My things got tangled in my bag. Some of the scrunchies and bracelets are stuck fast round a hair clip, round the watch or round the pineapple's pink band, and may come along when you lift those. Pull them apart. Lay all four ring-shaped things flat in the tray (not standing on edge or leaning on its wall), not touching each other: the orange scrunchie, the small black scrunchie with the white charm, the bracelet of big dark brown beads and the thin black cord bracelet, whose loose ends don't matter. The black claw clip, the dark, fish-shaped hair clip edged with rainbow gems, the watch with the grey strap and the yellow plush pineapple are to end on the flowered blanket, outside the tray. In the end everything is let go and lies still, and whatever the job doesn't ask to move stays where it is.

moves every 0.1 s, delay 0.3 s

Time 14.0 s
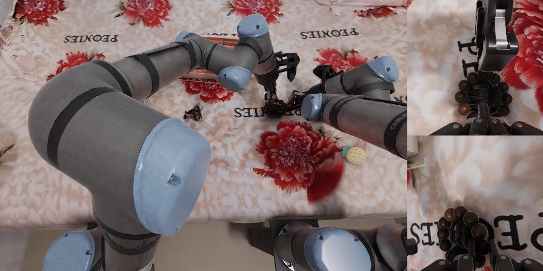C567 R587672353453587515586548486019 L574660356546588490480500402000

L501498499
L501498499
L500498500
hold
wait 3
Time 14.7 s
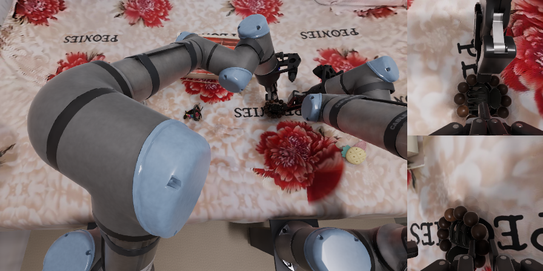C567 R587672353453587515586548486019 L574660355546588491480500402000

hold
L504509498
L508518497
L512526495
L514533494
L513530495
L512527496
R500499499 L508519497
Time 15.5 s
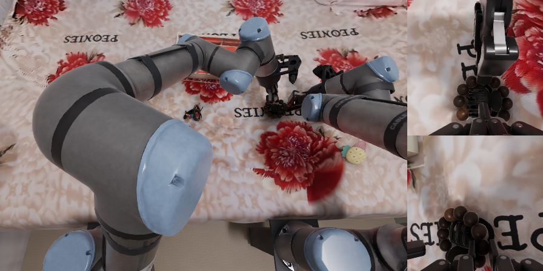C567 R587672353453587515586548486019 L576662355547588491480501402000

R499498499 L506513498
R499495499 L503508498
R498492499 L502505499
R498488499 L501504499
